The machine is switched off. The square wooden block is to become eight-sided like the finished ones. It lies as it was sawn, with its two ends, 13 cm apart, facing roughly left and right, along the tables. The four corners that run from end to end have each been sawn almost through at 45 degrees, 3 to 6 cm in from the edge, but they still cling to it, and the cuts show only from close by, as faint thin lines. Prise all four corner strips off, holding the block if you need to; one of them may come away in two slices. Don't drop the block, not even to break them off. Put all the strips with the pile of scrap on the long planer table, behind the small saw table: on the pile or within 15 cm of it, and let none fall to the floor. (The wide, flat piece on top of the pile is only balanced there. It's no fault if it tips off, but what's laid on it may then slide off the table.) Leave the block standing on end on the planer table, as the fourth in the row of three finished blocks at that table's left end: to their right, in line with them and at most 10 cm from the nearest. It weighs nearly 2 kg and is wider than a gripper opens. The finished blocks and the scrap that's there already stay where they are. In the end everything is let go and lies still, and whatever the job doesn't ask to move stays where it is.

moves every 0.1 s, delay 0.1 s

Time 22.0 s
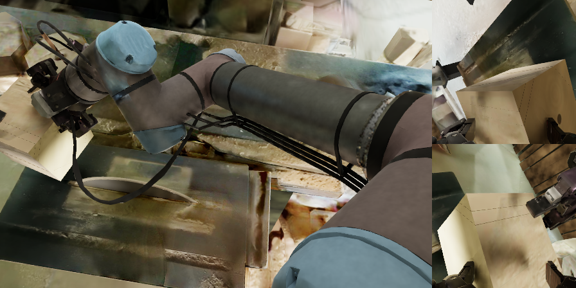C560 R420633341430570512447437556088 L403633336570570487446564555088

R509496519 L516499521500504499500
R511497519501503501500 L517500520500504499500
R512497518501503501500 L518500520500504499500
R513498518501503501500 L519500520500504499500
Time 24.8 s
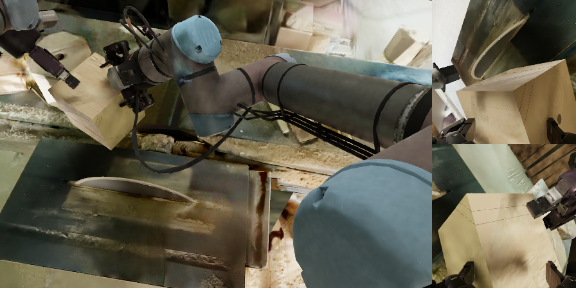C560 R448641366434570526458437565088 L430641364566570474458564565088

R517500511 L524505512500503499500
R517501511501502501500 L524505511500503499500
R516501511 L524506511500503499500
R517502511501502502500 L524506512
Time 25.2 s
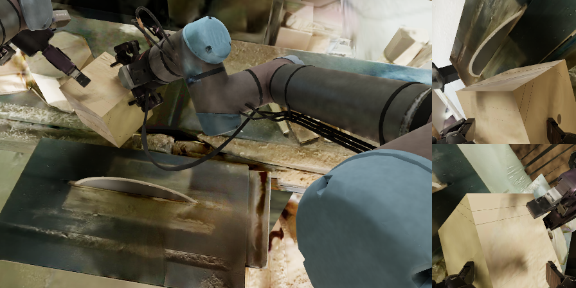C560 R453643369434570527460437566088 L435643367566570472460564565088

R517502512 L524506512
R517503512502502502500 L525507512499502499500
R517504512 L525507512
R516504511 L523506511499503499500
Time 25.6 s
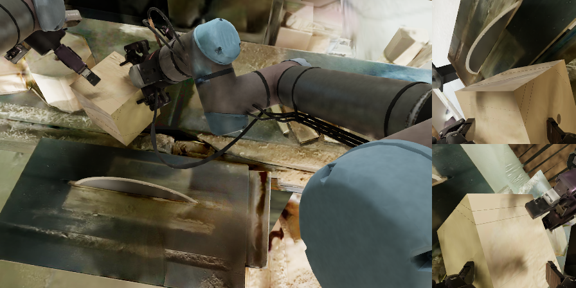C560 R457645371434570528461437567088 L439645370565570471461564566088

R516504511501501501500 L524507511
R516505511 L524507511
R516505512 L524508511
R516506512 L524508511
